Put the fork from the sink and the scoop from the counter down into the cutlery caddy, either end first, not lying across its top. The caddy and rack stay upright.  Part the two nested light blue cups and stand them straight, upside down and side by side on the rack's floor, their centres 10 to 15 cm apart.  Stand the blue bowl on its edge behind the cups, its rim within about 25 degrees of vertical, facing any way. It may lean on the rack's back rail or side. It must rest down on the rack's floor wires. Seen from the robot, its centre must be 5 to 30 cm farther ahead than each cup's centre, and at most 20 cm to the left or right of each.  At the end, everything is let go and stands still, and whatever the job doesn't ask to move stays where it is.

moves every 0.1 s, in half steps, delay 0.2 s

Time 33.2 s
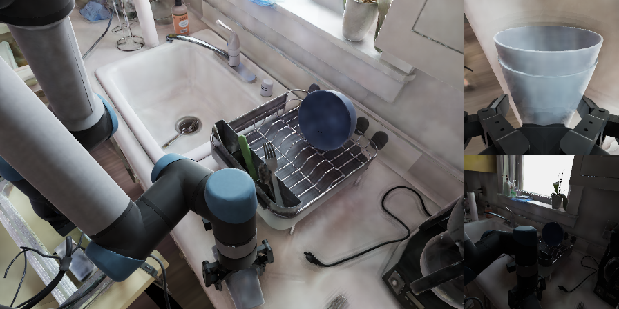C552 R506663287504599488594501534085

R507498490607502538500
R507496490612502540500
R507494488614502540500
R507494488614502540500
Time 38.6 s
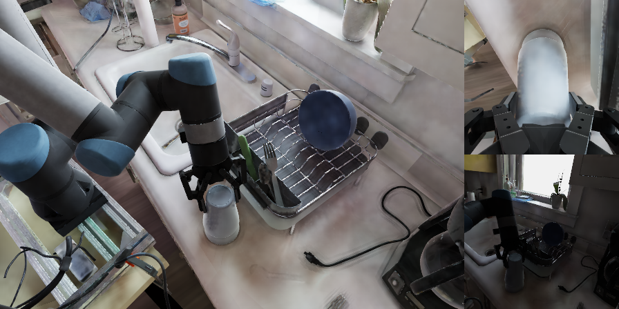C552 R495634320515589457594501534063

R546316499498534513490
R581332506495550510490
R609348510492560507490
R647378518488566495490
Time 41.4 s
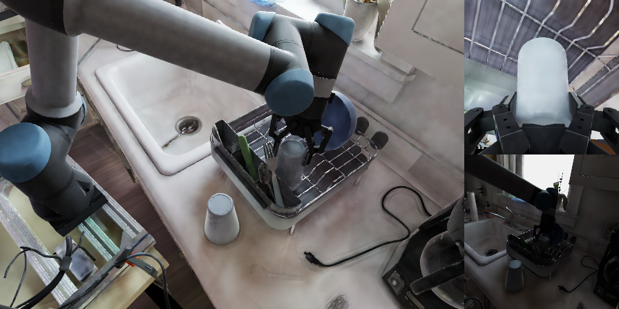C552 R535634349481589459591500459063

hold
hold
hold
R500496500499498498522
R500496500499498498522
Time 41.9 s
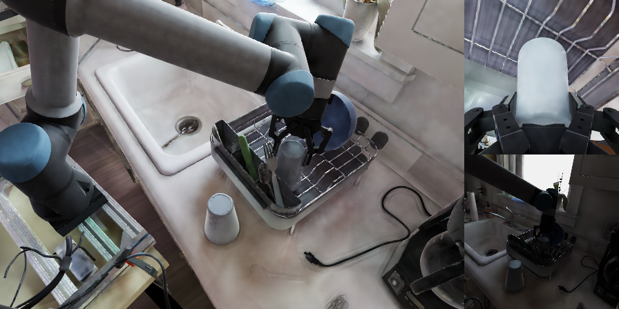C552 R535635350481589459591501459063

R500484500500500500522
R501472502500500500522
R496438507500504500522
R491408513501508498509
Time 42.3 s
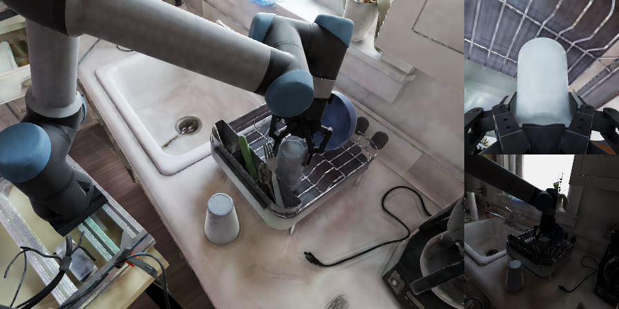C552 R535634350481589459591500459080

R471378515507516494500
R452358514510520491500
R422372491518514489500
R397394467521508488500
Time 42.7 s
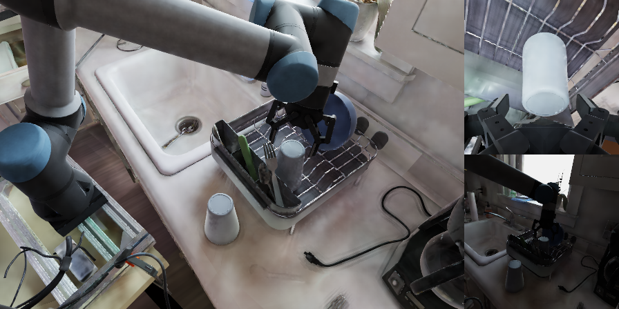C552 R533624351480590461590500455084

R373442429525488486500
R355486396527472486500
R349530375530456487500
R345562362528444488500
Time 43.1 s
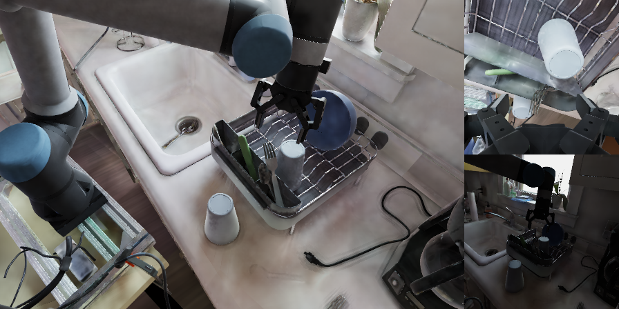C552 R521613346485594469589500455084

R360582368524442491500
R375592376521442494500
R403584401516452497500
R426572424512462499500
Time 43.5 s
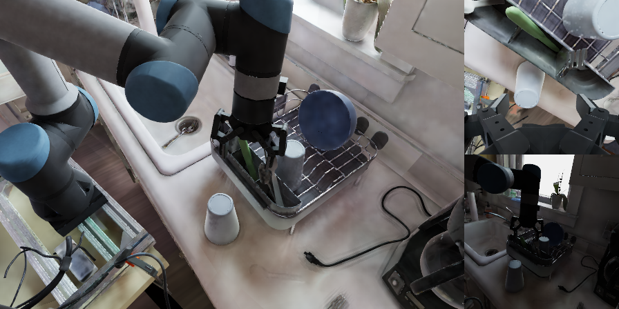C552 R502621328496598479598500479084

R452550449508474500500
R470530469504486499500
R483516484502492499500
R491506492
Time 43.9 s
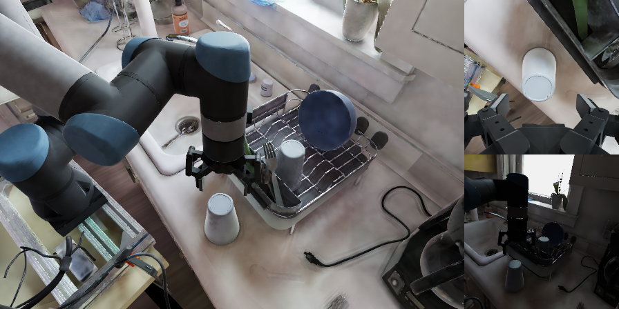C552 R495628321498598482600500492084

R494502495
R497500497
hold
hold
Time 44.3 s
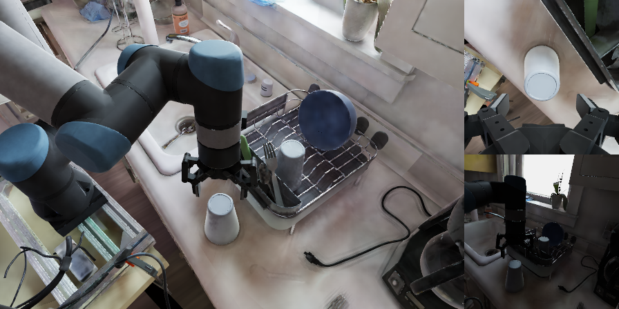C552 R495629321499598482600500493084

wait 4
R500512500
R500524500
R500552500
R499576498
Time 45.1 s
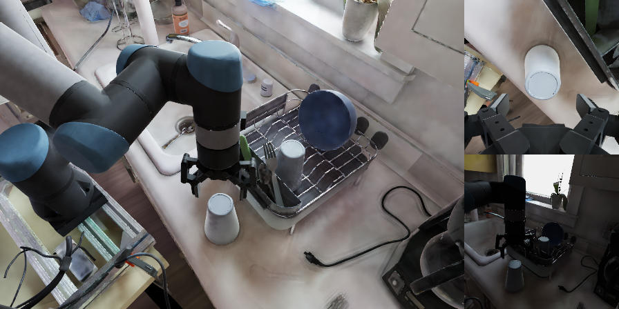C552 R494629320499598482600500493084

R499592498
R499600498
R500586500
R500572500
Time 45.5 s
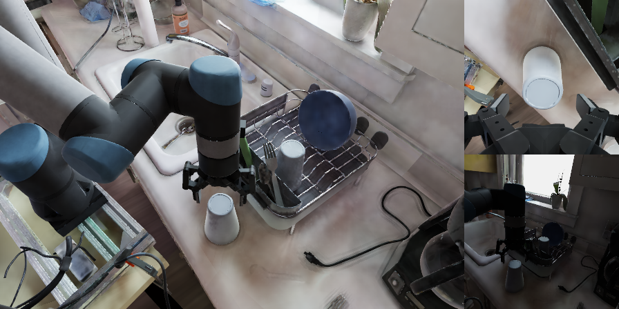C552 R494639320499598482600500493084

R498548501
R498530501
R498514501501500502460
R500504500501500502460
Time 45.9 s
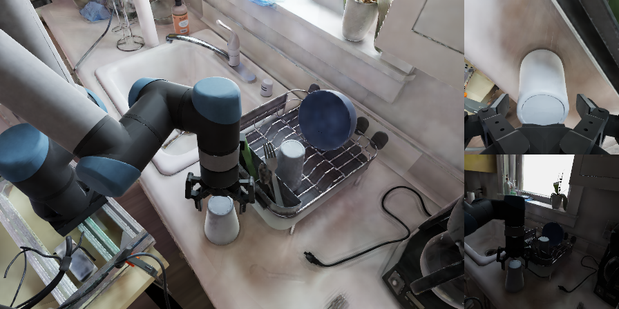C552 R494646320499598482600500493084

R500502500501500502460
hold
R500502500500500500460
R502502499500500500460
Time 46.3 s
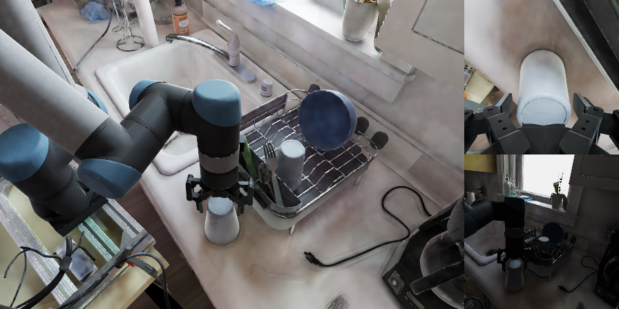C552 R494646320499598483600500493063

R500502500500500500460
R500502500500500500460
R500488500500500500460
R500474500
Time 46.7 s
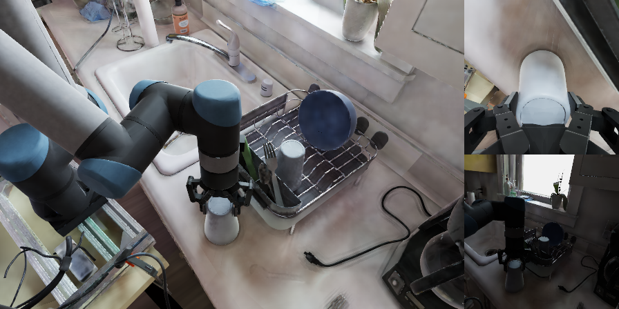C552 R494646320499598483600500493061

R498438507498502501490
R498404513499506502490
R494362531497512503490
R491332548495518506490
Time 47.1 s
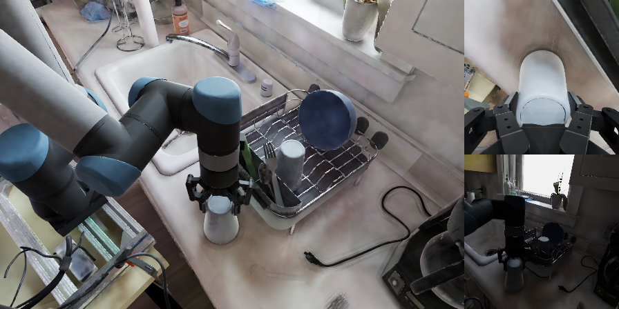C552 R494642321498598483600501492061

R487312568492526509490
R483300586490532509490
R495308604492536507490
R509318616495540504490
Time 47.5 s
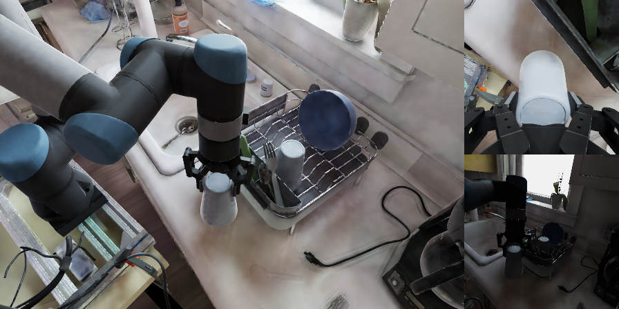C552 R493623327493598481599504484061

R537346635499540498490
R562368649502542493490
R589400662507542488490
R605424669508542483490
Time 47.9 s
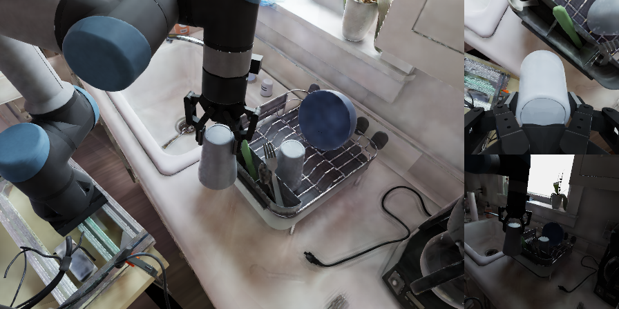C552 R495603341489598481594504467061

R612466665508542483490
R613500661508542483490
R598556636505538490490
R581602614503534495490
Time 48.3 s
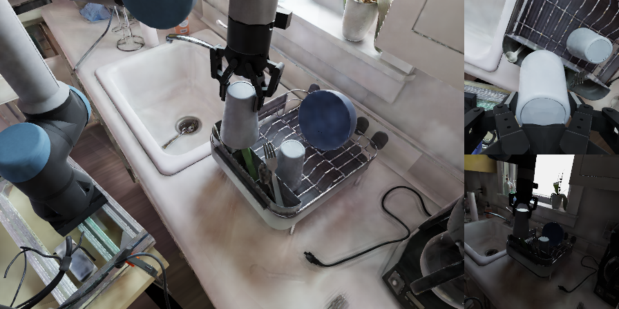C552 R508595360492599486587500451061

R554642580500526500490
R533668555497520505490
R513670532496514507490
R501664518496508507490
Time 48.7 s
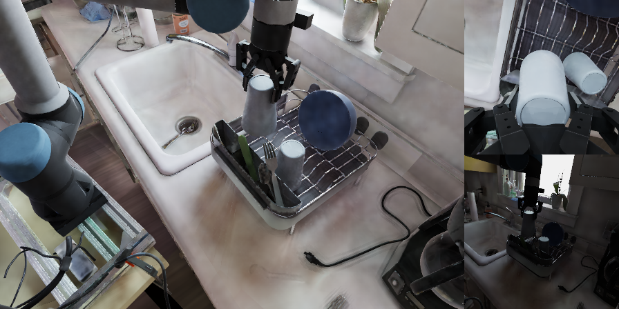C552 R518610373492599487579499439061

R496636509497504505490
R495608506
R497576503
R496552501
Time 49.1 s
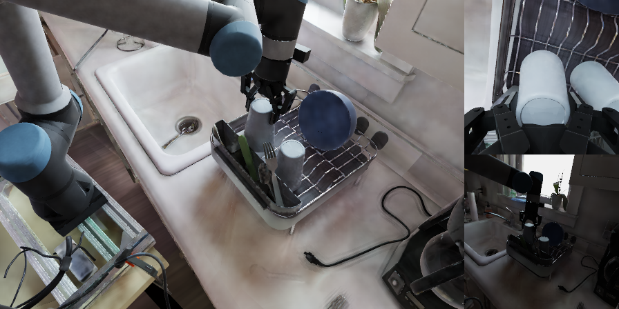C552 R518626374489599487577500437061

R496530501
R496518501
R498510501
R498506501
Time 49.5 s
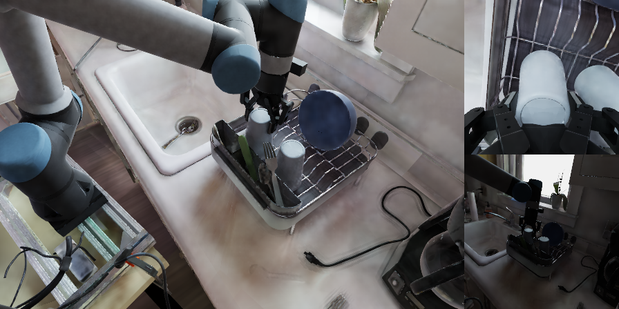C552 R518632375489599487577500437061

hold
hold
hold
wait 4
R500498500500500500524
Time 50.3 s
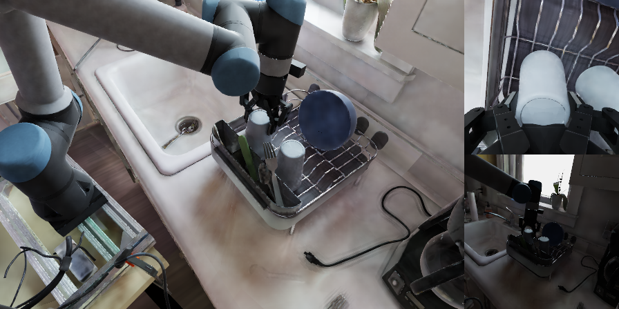C552 R518633375489598486578500437061

R500498500500500500524
R500486500500500500524
R500474500500500500524
R498446513497500497524
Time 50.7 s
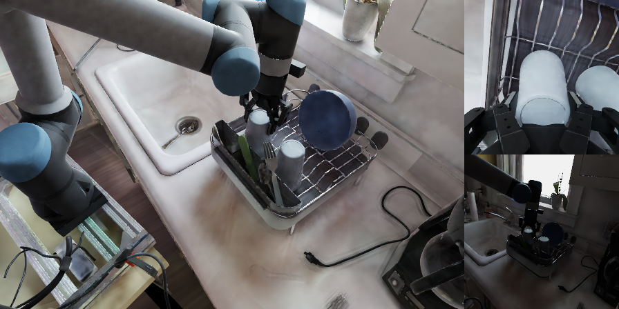C552 R517633375489598486578500437067

R495420526496498495511
R483412555493498490500
R470410577492496486500
R448448602492496486492
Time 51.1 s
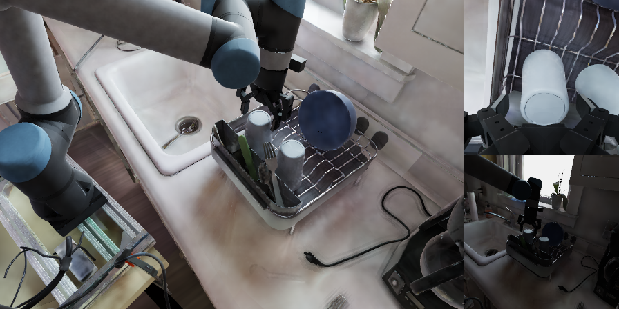C552 R517627377490598485578499437085

R431486620494496485492
R413540629499496490484
R399582633504496493484
R388612632507498496480
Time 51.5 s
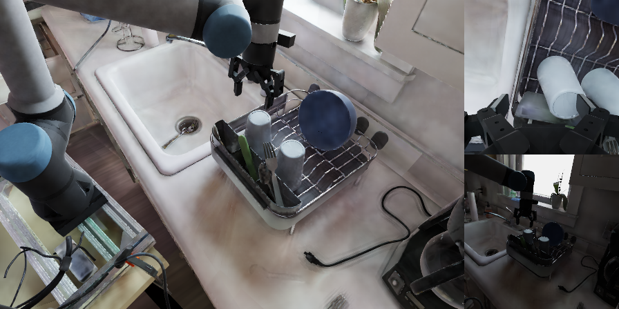C552 R511623389495598482579493439081

R382630632510498499484
R380638633510498499480
R378646631511498501484
R378648631511498501480
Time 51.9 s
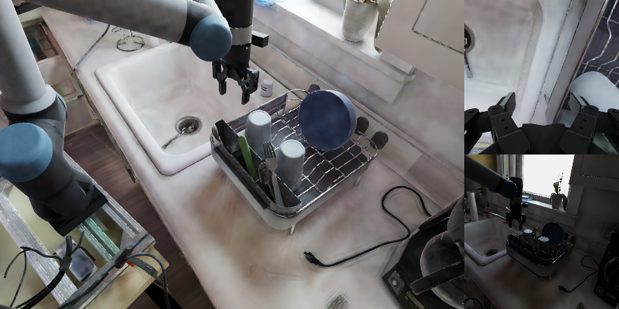C552 R497636405497599484579493440065

R378650631511498501484
R378652631511498501480
R379654629511500501484
R384660625509500502488
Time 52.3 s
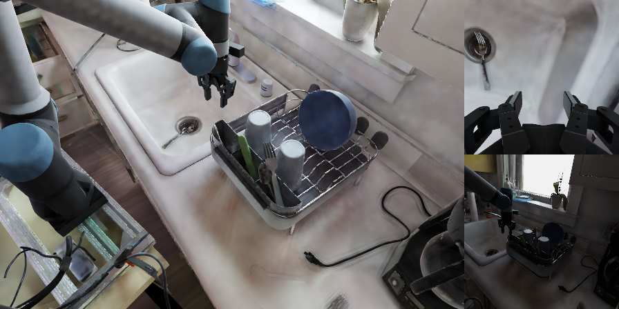C552 R481657423497599489580496440047

R388664622509500502492
R391670619507500502500
R394674616
R404666607
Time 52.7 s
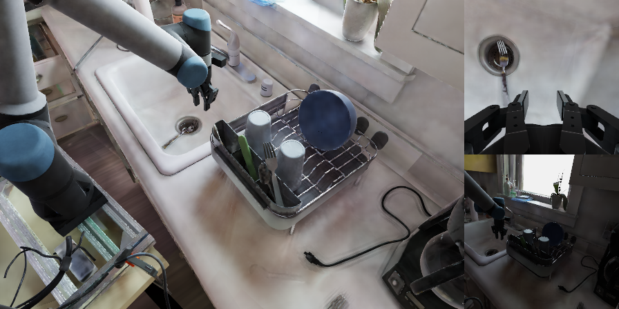C552 R468676438496600492580498441037

R411656597
R429626579
R445598562
R465564544
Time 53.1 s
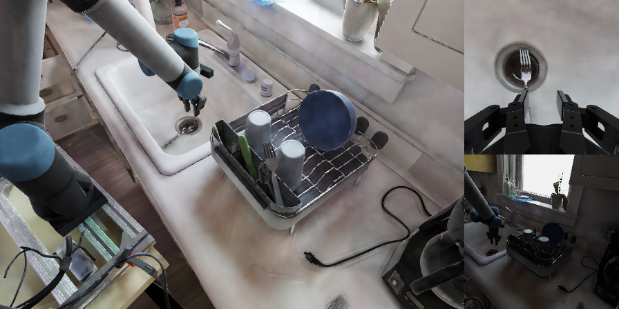C552 R457695449496600493580499441037

R479538527
R490520517
R496508509
R500502506
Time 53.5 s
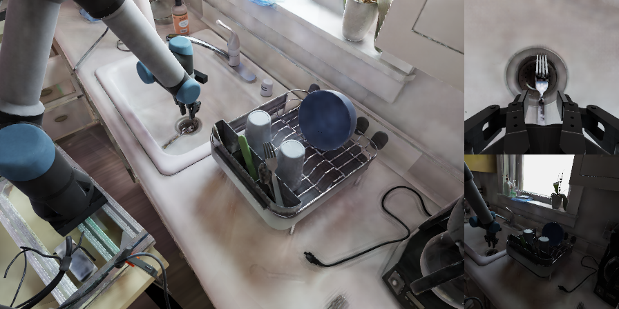C552 R454701453496600493580499441037

R502500506
R501500504
hold
hold
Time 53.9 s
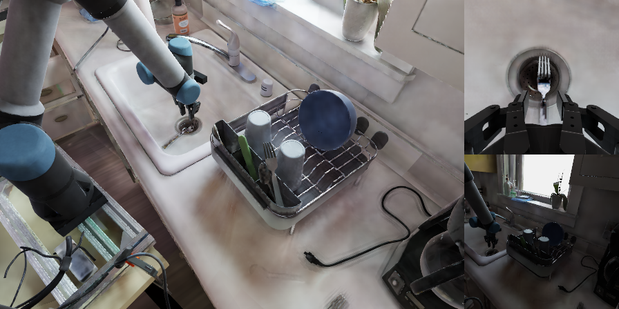C552 R454701454496600493580499440037

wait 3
R502510499497500503500
R502520499493500506500
R502544499485500513500
R501564498478500517500
R499582498475500520500
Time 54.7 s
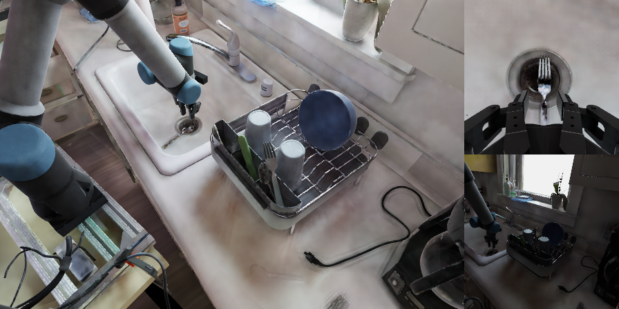C552 R454703454494600492580500440037

R499592498473500520500
R499584498477500515500
R499574498482500511500
R499556498490500507500
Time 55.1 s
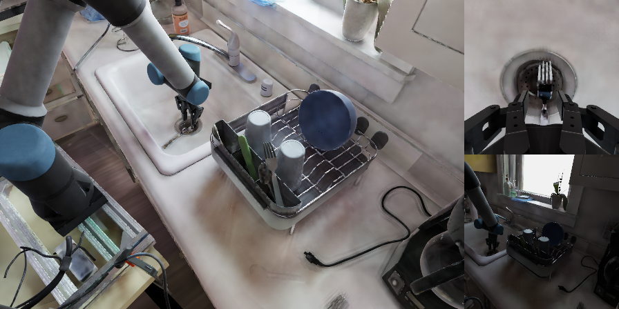C552 R454713454486597482580500440037

R499542496495500504500
R499526496
R499514496
R501506498498500501463
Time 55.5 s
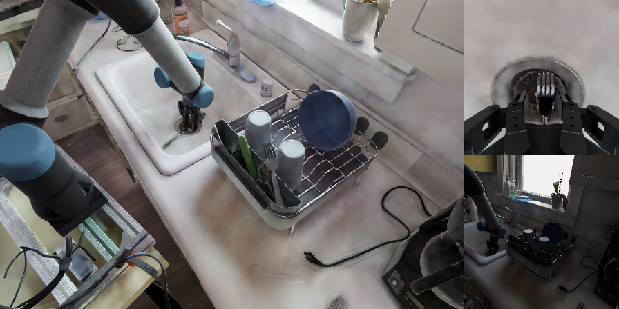C552 R454719454483596478580500440037

R501500498498500501463
R502498499498500501463
hold
R499498498500500500471
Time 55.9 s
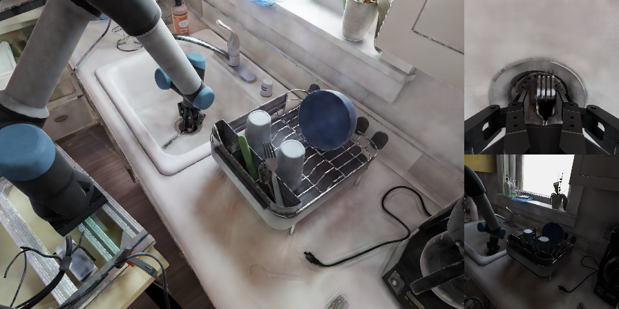C552 R454720454483596478580500440027

R499498498500500500476
R499498498500500500476
R499486498500500500476
R499474498
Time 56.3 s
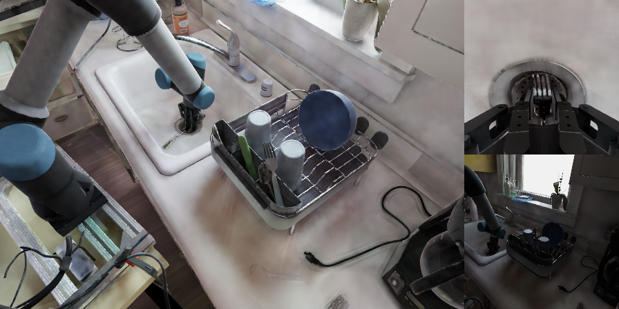C552 R454720454483596478580500440024

R504442493501502496490
R511414486504504491490
R522378469508512479490
R532348451513518467490
R545328431518526453490
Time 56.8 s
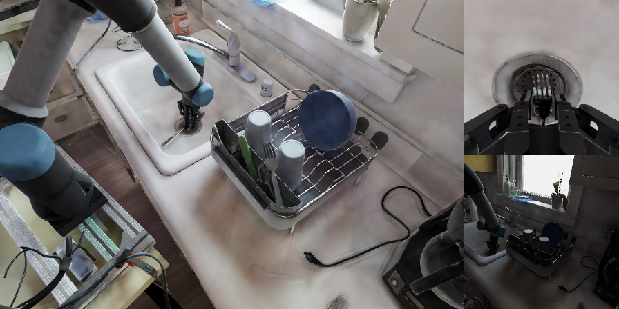C552 R454713453485597479580499439024

R554314414523532443490
R559308402525536435490
R562304392526538432490
R560304385524538431490
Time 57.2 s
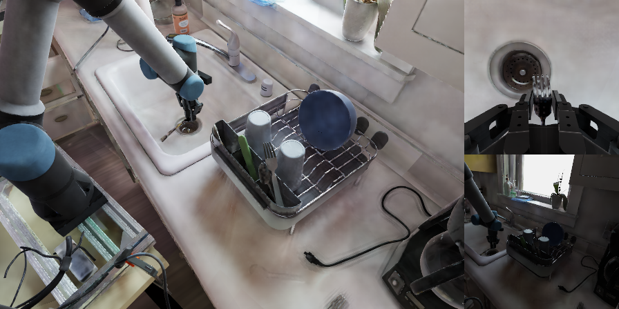C552 R461690443506599488570487429024

R557304379521540429490
R553304372517540430490
R549304369515540431490
R546304366512540432490
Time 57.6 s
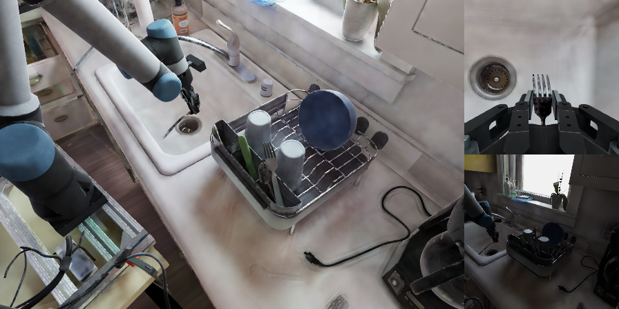C552 R467669431529595493555478419024

R544306364512540432490
R541306363510540435490
R541306361510540435490
R540306359508540435490
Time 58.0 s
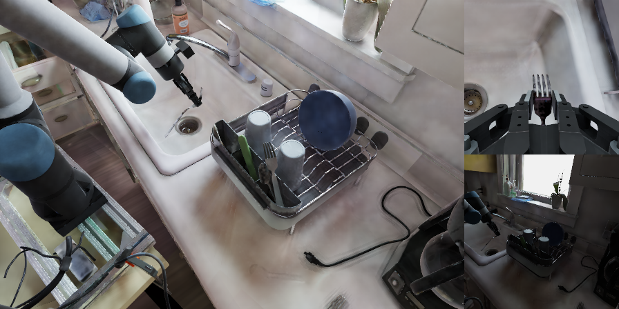C552 R473646416553584491533470411024

R540308359508542433490
R541314353506540434490
R543320348503540432490
R545330339501540431490
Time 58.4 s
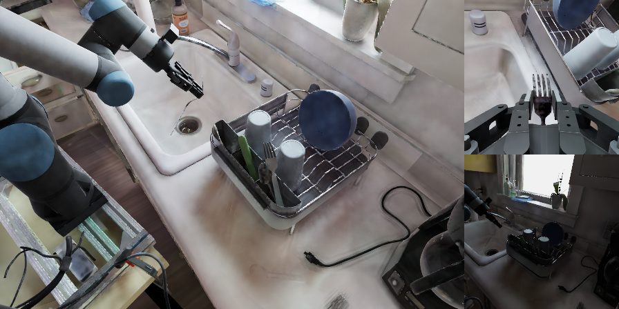C552 R478623399572567483509467406024

R547338330497540432490
R558350333503540430490
R566362339507540429490
R578386367519536430490
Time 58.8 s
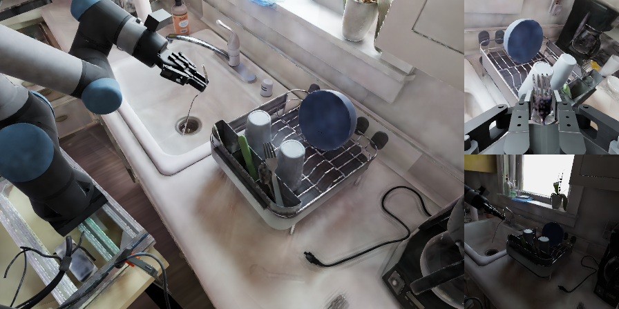C552 R486601378585542469481469407024

R585408390529532433490
R578436425533524442490
R572456452534516453490
R550474473526510467490
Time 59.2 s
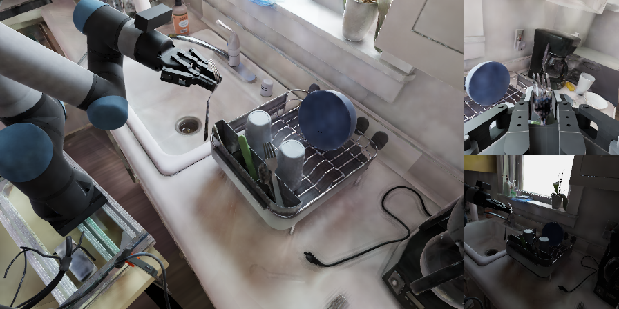C552 R495589364589521460462487408024

R533486486517504480490
R519492493509502489490
R512496497505500494490
R506496498
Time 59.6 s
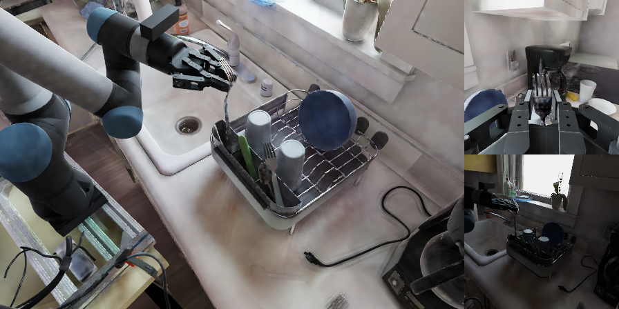C552 R500587362590516459459498409024

R504496499
hold
hold
hold
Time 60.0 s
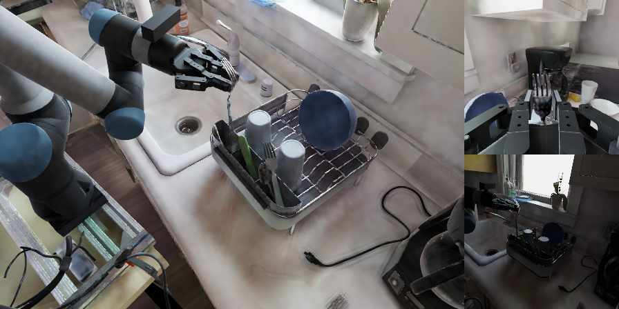C552 R500587362590515459459500409024

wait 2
R500512500502500501490
R500522500
R501548496507500504490
R502574493510500507490
R506602484517500508490
